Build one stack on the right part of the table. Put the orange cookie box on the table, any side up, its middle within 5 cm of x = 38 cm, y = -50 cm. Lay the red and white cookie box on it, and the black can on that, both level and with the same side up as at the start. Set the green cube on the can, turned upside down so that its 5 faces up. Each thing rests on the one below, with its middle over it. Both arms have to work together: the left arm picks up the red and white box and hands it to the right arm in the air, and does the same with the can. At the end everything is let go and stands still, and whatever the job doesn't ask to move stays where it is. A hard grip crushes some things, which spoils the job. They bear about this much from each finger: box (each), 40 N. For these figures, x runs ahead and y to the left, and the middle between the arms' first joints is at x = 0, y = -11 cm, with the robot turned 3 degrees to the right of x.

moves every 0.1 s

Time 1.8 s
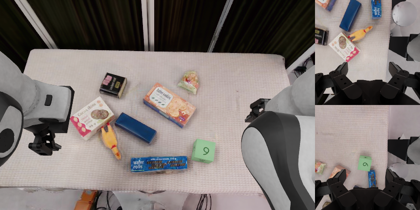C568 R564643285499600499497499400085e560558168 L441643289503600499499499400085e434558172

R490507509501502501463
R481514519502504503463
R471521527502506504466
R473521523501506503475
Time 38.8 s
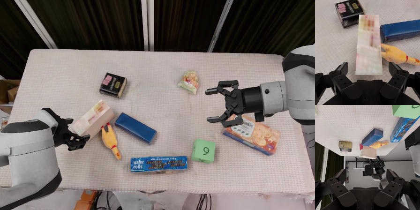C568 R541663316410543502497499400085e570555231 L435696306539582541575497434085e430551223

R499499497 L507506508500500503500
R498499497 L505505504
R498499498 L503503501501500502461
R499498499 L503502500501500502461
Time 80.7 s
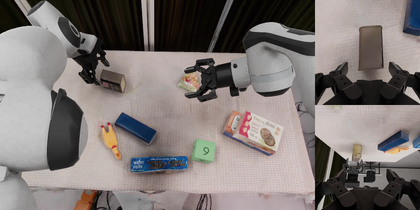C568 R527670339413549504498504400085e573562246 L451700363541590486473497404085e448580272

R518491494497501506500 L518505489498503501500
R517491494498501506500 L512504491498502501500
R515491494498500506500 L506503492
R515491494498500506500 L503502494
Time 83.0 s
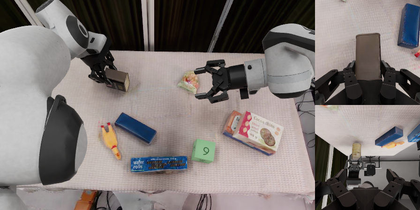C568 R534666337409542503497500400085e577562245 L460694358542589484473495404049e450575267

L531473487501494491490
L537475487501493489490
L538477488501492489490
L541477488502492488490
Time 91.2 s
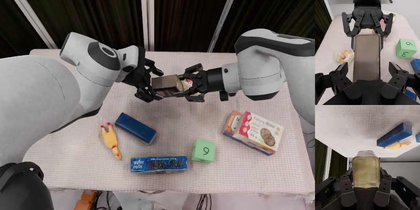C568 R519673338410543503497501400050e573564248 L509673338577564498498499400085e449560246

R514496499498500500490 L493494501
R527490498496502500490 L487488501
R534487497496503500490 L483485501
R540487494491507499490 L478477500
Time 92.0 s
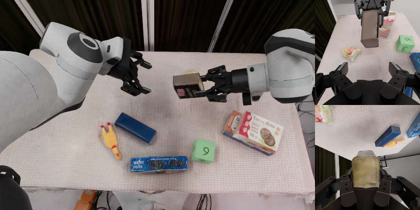C568 R538669335411545507484483403050e576561243 L497666341576565501498503400085e445557242

R532500475477518500490 L488480489496501499500
R532500475477518500490 L497488488496501499500
R533499475477518500490 L502492487496501499500
R533498476477519501490 L502494488496501499500
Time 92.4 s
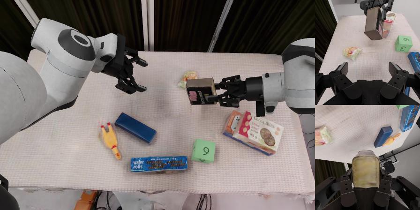C568 R548669330412546513468463413050e576559238 L495663341576565500498503400085e444556241

R533498476477519501490 L502493489496501499500
R533498476478519502490 L501493491497501499500
R532499476478519502490 L500494494
R532499476478519503490 L500496497
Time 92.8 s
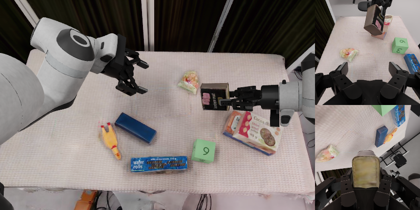C568 R559669325414548518454446430050e577557234 L496662338576565498497500400085e443556240

R532499477478519503490 L499498499
R532499477478519503490
R532498478478519504490
R532498478478520504490
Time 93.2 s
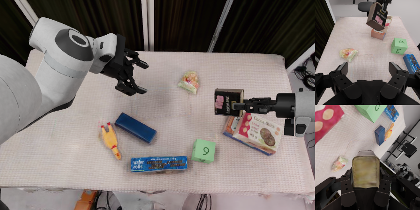C568 R570669320417550523446431452050e578556230 L495661338577564498498500400085e443556239

R532498478479520505490
R532499478479520505490
R532499477479520506490
R531499478479520506490
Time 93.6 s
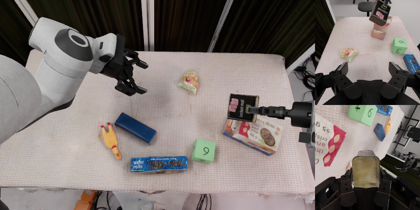C568 R581669315419551529442421478050e579555227 L495661338577564498498500400085e443556239

R531499478480520506490
R520498484485514505490
R518498485486513505490
R516499487487512505490
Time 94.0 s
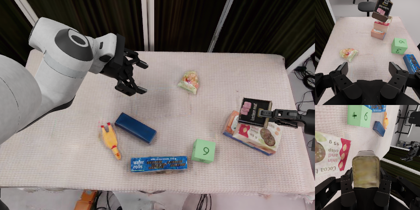C568 R590669310421552533445417498050e580554225 L495661338577564498498500400085e443556239

R516499487487512504490
R511499489491509503490
R510498490492509503490
R508498491493508503490
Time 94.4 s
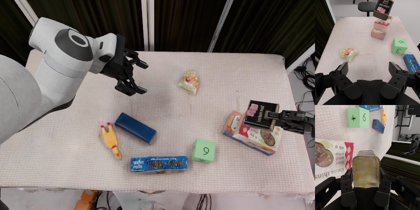C568 R594669308423552536447416510050e580554224 L495661338577564498498500400085e443556239

R507499491493507503490
R507499491493507503490
R506499492493507502490
R507499492494507502490
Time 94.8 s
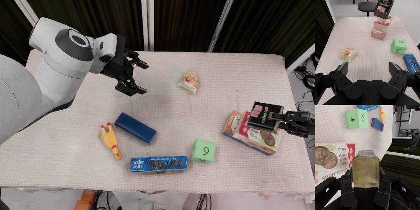C568 R597669307423553537450415518050e581554224 L495661338577564498497499400085e443556239

R506499492494506502490
R504499493495505502490
R502499495496504501490
R499499496498503501490
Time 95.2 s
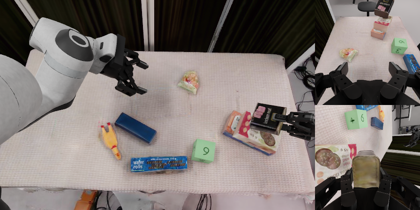C568 R599669306424553538452415522050e581554223 L495661338576564498498499400085e443556239

R498499497
R498499497
R498499497
R498499497
R499499498
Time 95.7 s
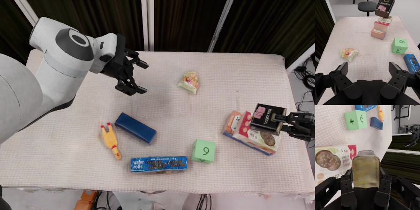C568 R599669305424553538453415524050e581554223 L495661338576564498497500400085e443556239

R499499499
hold
hold
hold
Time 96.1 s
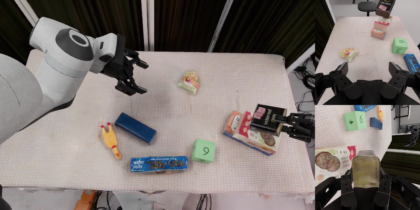C568 R598668304424553538453415524050e580554222 L495661338576564498497500400085e443556239

R501501502
R501501502
R501501502
R501501502
R501501502
R498512503
R495523503
R493529504
R492531504
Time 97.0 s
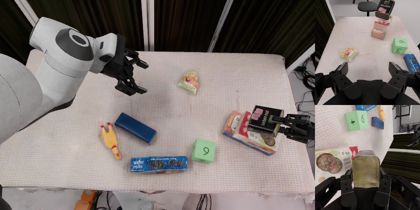C568 R597672304425554538453416526050e581554223 L495661338576564498497500400085e443556239

R494527504
R496521504
R498514504502498499536
R499509505502498499536
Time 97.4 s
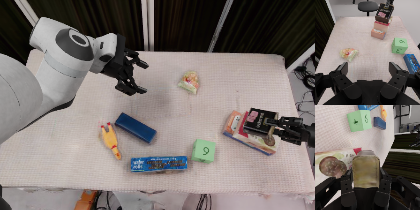C568 R596677304424553538454415527053e583556226 L495661338576564498497500400085e443556239

R501509504502498499536
R502510503502498499528
R505512502502499499519
R507513501502499499511
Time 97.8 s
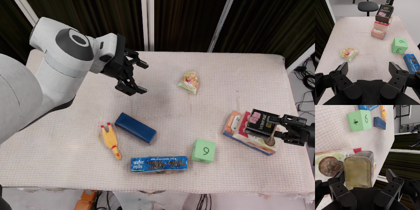C568 R596677304424553538454415526084e583556226 L495661338576564498497500400085e443556239

R513513498
R518512495
R523511493
R524511492
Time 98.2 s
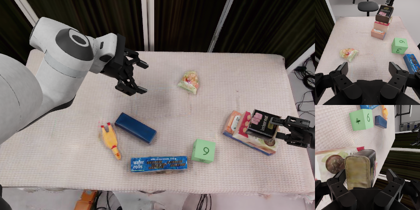C568 R600678303426554540454416527085e584556226 L495661338576564498497500400085e443556239

R522510491501497500500
R518509491501495500500
R512509492501495500500
R509509492501495500500
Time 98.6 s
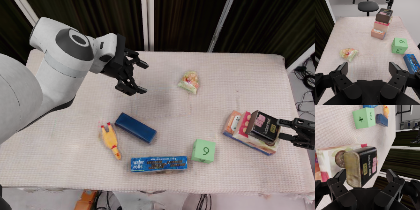C568 R604678302426554541453416527085e586556226 L495661338576564498497500400085e443556239

R508508492500495500500
R509507491500494500500
R511506490500495501500
R510506491500495501500
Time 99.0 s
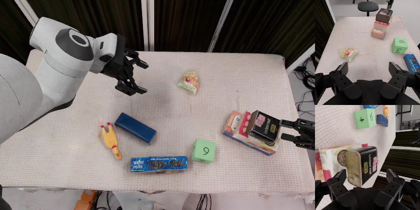C568 R606677302426554541453416526085e586556226 L495661338576564498497500400085e443556239

R508508492500495501500
R505510493500495501500
R503510494500495500500
R502511494500495500500
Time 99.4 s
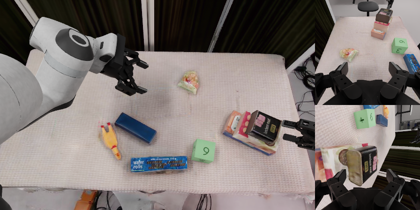C568 R607677301426553541453415526085e587557226 L495661338576564498497500400085e443556239

R503510494500495500500
R503509495500496501500
R503507497
R501504499
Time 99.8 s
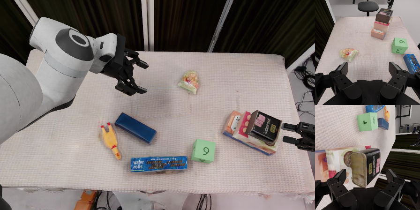C568 R608679299424553538453415524085e589558227 L495661338576564498497500400085e443556239

R500501501
R499499501
R499498501
R498498501
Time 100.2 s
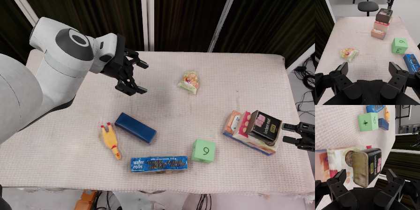C568 R608680300424553538453415524085e589558228 L495661338576564498497500400085e443556239

R498498500
R498498500
R498498500
R499498500
R499498499
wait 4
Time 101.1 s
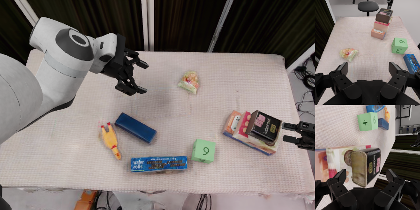C568 R608679300424553538453415523085e589558228 L495661338576564498497500400085e443556239

R499501498
R498501499
hold
hold
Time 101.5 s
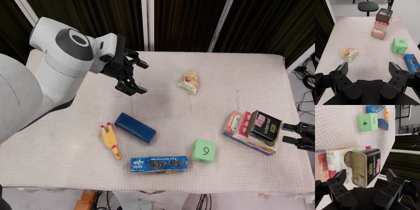C568 R607679299424553538453415524085e589558228 L495661338576564498497500400085e443556239

hold
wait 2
R502498500 L510506490501501505500
R504495499 L520511480502501509500
R505492499 L528516471503502514500
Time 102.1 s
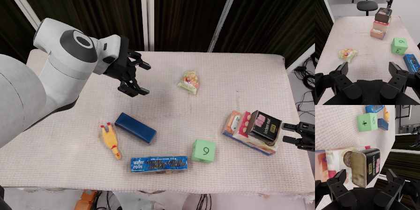C568 R608678300424553538453415524085e588558227 L498663337575566497496500400085e444556239

R504493499 L522514474502501513500
R504492498 L522513471502500515500
R504491497 L519513471503500516500
R504489496 L521516467504500518500
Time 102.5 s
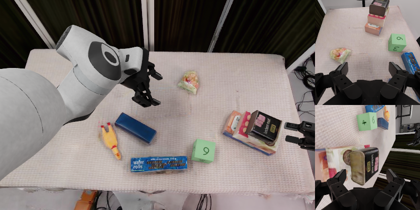C568 R609677299425554539452416525085e588557226 L507667329566575496492501400085e446555235

R503491497 L516511474503499514500
R503489497 L518512473503499515500
R503487498 L518513472503499516500
R503486497 L521515470504500518500
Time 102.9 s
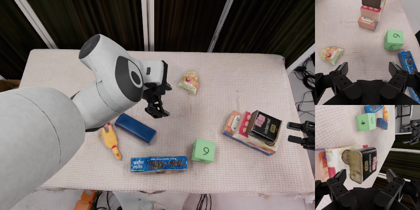C568 R609674299425554539452416525085e586556225 L515672321556583496490501401085e448554232

R503488498 L516511476504500514500
R503486498 L518511475504500513500
R503485498 L518512475504500514500
R503483498 L522514472505500516500
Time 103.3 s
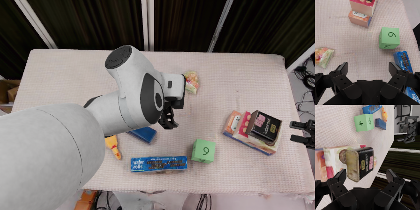C568 R610671299425554539452416525085e585555223 L522676313545589495487501401085e451554230

R503486498 L518510479505499513500
R503484499 L521511478505499513500
R503483499 L522513478505500514500
R502481499 L525516475505500516500
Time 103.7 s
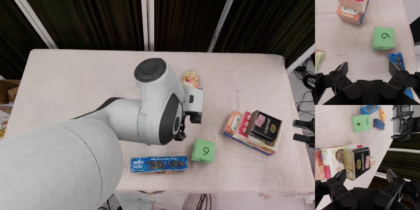C568 R610667299425554539452416525085e583554221 L528679305532595495484500401085e453554229

R503484499 L522514482505500511500
R503482499 L526515482505500511500
R502481499 L528517482505500512500
R502479500 L530517482505500513500
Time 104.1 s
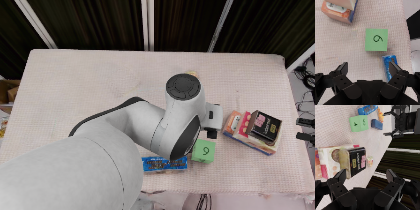C568 R609663299425554539452416525085e581553219 L534683297519598497482500402085e457555229

R502482500 L529514486504500510500
R503483500 L528512487503500509500
R503486499 L524511490502500509500
R503487499 L521509492502500508500
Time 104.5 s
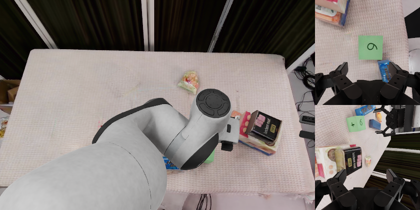C568 R609658299425554539452416525085e579553217 L540686291510599498480500402085e461556230

R503489499 L520508493502500507500
R503490500 L518507494502500506500
R503491500 L516506496502500505500
R503492500 L514505497502500505500
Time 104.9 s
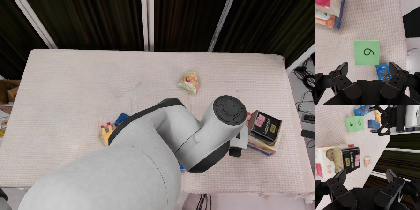C568 R609656299425554539452416525085e578552216 L544688288505600498479499402085e465558231

R503492499 L513504497502500505500
R503492499 L513504497502500505500
R503492499 L514504497502500504500
R503493500 L512503499503499503500
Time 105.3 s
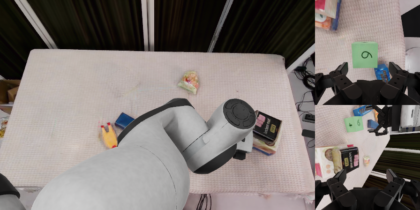C568 R609655299425553539452416525085e578552216 L545689287502600498478498402085e466559231

R503495500 L510502500503499502500
R503496500 L508501502502499502500
R503497500 L507500502
R503497500 L507500503
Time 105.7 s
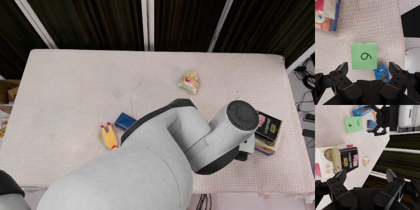C568 R609654299425553539453415524085e577552215 L546689286501600498478498402085e467559231

R504498500 L507500503
R504499500 L506501502
R503501500 L504501501
R503502500 L502501501
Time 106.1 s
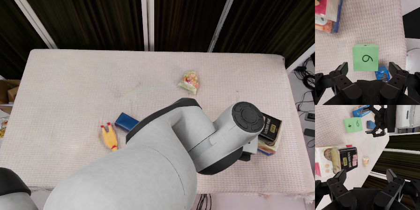C568 R609653299425553538452415524085e578552216 L548690286500600499479499402085e468560232

R502503500
R501503500 L498500502
L498499501
hold
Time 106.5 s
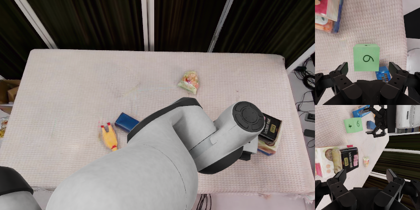C568 R610654299424553538453415525085e579552216 L548690287500600499479499402085e469560232

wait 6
L501514502
L502528505
L503529505
L506536507
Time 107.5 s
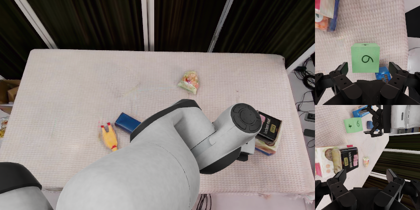C568 R610654299424553538453415524085e579552216 L547694287498600498479498402085e471561233

L508538509
L509536510502500497500
L508533509502500497500
L505526507502500497500
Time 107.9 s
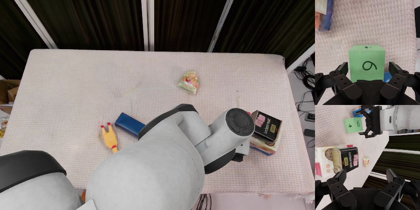C568 R610654299424553538453415524085e579552216 L547703287498600498479498402085e475565237

L503519505
L502511504
L502506503
L502504503502500498460
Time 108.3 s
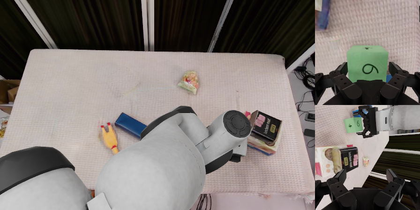C568 R610654299424553538453415524085e579552216 L547706288498600499480498402083e477566238

L502503503502500498460
L502503503502500498460
L503503502501500497460
L503504502501500497460
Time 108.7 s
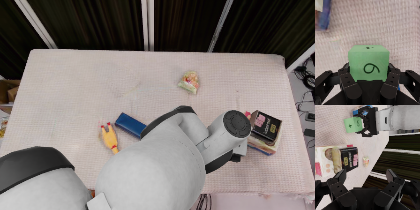C568 R610654299424553538453415524085e578552216 L547706288498600499479499402064e477566238

L502504501501500498460
L501504500501500498460
L500504500
L500503500
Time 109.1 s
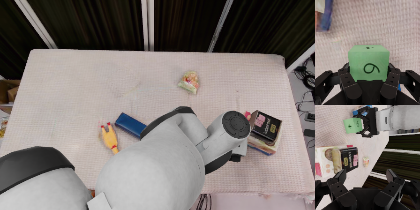C568 R610654299424553538453415524085e578552216 L547706288499600500479500402064e477566238

L500503500
L500503500
R491499504500498502500 L499489501
R481499508501496504500 L498474502500500497490
R480499508501496504500 L498472502500500497490
R475499511501495506500 L494463504499499492490
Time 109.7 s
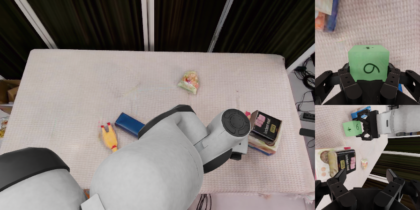C568 R606654299422552535454414523085e578552217 L548703290502600501480502402064e475565237

R471498514502495507500 L491459504499499488490
R467498516503494509500 L486459507498498482490
R464499518503493509500 L482460509498498478490
R464500519503493510500 L479462510498499476490
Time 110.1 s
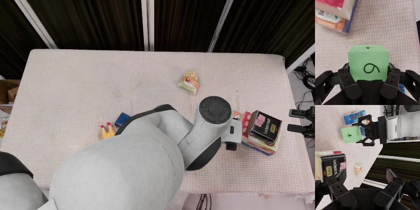C568 R596652302417546531458411519085e578552218 L546694295519598501484504401064e467561236

R465501519503493510500 L477464510499499475490
R465501519502493510500 L479465509499499475490
R465501519502493510500 L481465509500499474490
R465501519503493510500 L484464509500500474490
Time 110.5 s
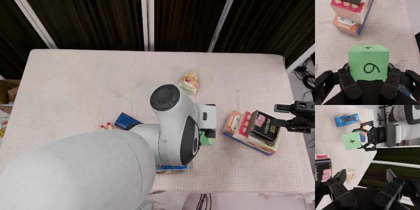C568 R585652305411539525464408514085e578553221 L540686301543590501490506401064e459557234

R466500520503493511500 L487464510500500474490
R466500520503493511500 L489462509499501473490
R467500520503493511500 L493460508498502472490
R467500521503493510500 L494459509499502471490
